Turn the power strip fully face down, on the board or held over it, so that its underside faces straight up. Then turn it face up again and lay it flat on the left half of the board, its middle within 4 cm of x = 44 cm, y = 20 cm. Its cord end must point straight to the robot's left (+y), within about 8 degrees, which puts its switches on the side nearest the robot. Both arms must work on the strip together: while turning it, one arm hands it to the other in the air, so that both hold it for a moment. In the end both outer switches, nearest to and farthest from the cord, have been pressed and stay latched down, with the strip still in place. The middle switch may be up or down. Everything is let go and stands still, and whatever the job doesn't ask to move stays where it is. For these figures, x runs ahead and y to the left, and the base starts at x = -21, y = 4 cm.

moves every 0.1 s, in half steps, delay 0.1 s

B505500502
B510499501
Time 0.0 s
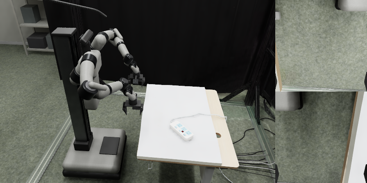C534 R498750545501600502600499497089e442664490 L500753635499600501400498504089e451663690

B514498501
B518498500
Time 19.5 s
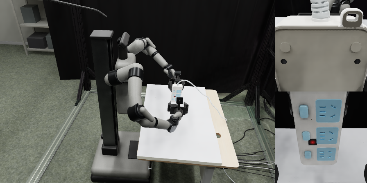C534 R574738567507500600600500493089e506693481 L573729584495514401400499505069e515680680

R500498534500496498500 L502488492476500501490
R499498520 L504484496486500499490
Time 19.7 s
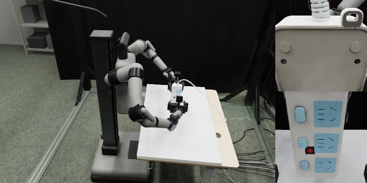C534 R574738570506500600600500494089e507694482 L573729583494505400400498505069e515684679

R499498512 L506484496492498498490
R498498508 L506486496494498498490
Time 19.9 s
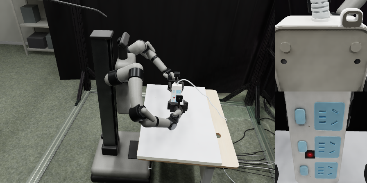C534 R574737572505500600600499495089e507695483 L573729583494502400400498506069e515685679

R498498506 L506486496494498498490
R498498506 L506486496494498498490
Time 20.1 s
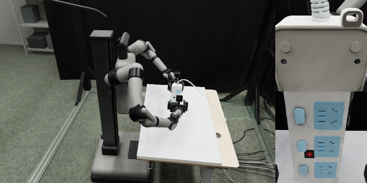C534 R574738572506500600600499494089e507695483 L573729583494502400400498506069e515686679

R498498506 L504488498
R498498504 L502492498
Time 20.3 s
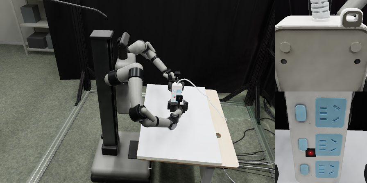C534 R574738572505500600600499495089e507695483 L573728583495500400400498505069e515686679

L500496498
L500496498
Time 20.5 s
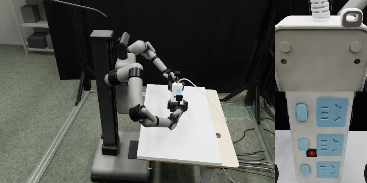C534 R574737572505500600600499495089e507695483 L573728583495500400400498505069e515686679

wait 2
R499506524502500502500
R498512546502502504500
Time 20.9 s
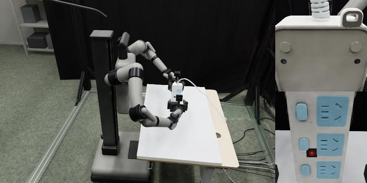C534 R574738573505500600600499495089e508695483 L573728582495500400400499505069e515686679

R497508562
R500504564
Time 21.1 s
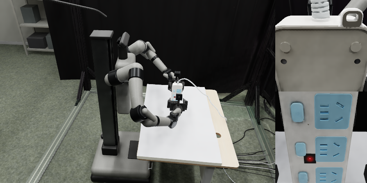C534 R574739580506500600600501494089e509698485 L573727582495500400400499505069e515686679

R501500550
R500498534
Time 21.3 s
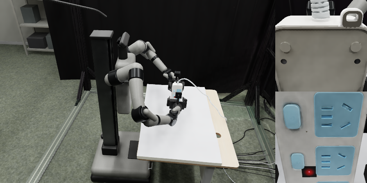C534 R574739585506500600600501494089e511700487 L573727582495500400400499505069e515686679

R501500514
R500500504
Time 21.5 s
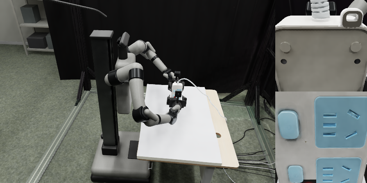C534 R574739587506499600600501494089e511701487 L573727582495500400400499505069e515686679

hold
hold
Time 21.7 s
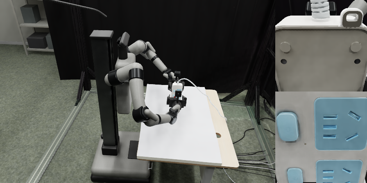C534 R574739587506499600600501494089e511701487 L573727582495500400400499505069e515686679

R500502500500500502461
R500502500500500502461
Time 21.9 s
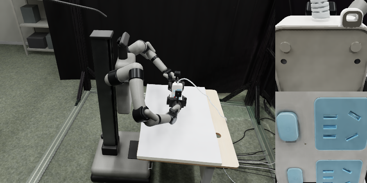C534 R574739587506500600600501494076e511701487 L573727582495500400400499505069e515686679

R498500500502500500475
R500500500502500500482
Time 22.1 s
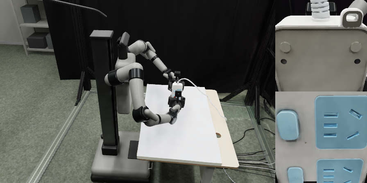C534 R574739587506500600600501494069e511701487 L574727582495500400400499505069e515686679

R500500500500500500482
R500500500500500500482
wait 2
L500500500500500500521
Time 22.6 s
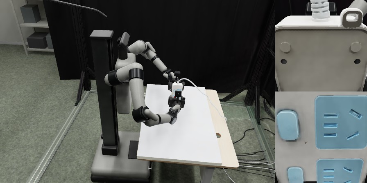C534 R574739587506500600600501494069e511701487 L574727582495500400400499505069e515686679

L500500500500500500521
L500502500500500500517
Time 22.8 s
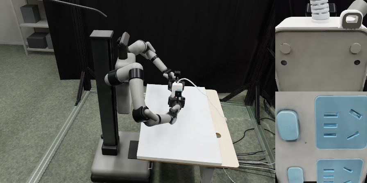C534 R574739587506500600600501494069e511701487 L574726582495499400400499505087e515686679

L500508504
L500510504
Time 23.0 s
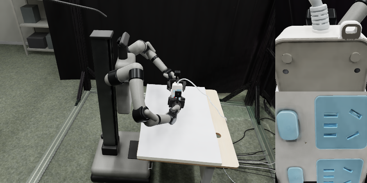C534 R574740587506500600600502494069e511701487 L574726582495499400400500505088e516686679

L500508502
L500504500
L499504514
L499504526
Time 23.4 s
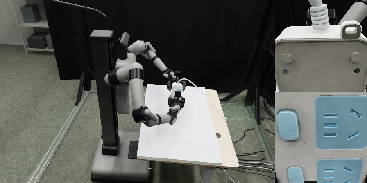C534 R574740587506500600600502494069e511701487 L573726582494498400400500506088e515686679

R500500504486500501490 L501504562506500500500
R500500506474500501490 L501506590512500499500
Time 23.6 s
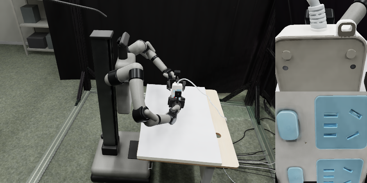C534 R574740587506503600600503494069e512699487 L573726586493499400400499507088e514683680

R501494514460500500490 L498506610524498499500
R505496518450500501490 L492506615532498498500
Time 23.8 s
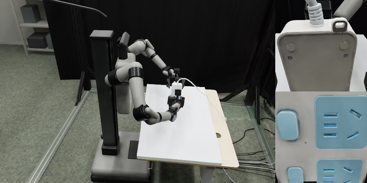C534 R574741589506517598600504493069e513694486 L573727597494506400400499506088e511678682

R506494528442498499490 L484504615542498498500
R506494536440498499490 L478508613548500497500
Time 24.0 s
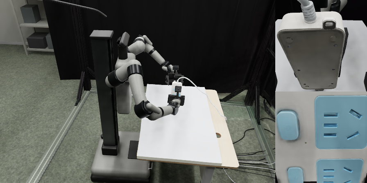C534 R574743590506538592600504492069e516687487 L573728609496519402400500504088e507670684

R505494548442498499490 L466510610552502497500
R503498556442496499490 L462510610552500497500
